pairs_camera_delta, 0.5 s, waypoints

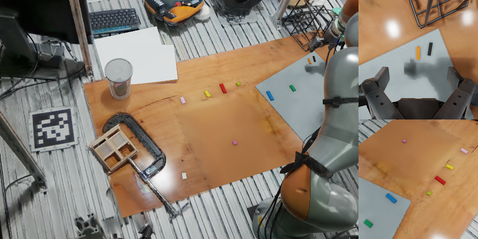R 630 -312 1621, -12 31 94, 98 -12 17, 87. Camera 1345, 10 -45 -89

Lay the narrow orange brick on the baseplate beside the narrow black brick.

position x=+1 y=+1 z=-1 rotation rx=-0.3 ry=-0.1 rz=+0.2 grip=+1
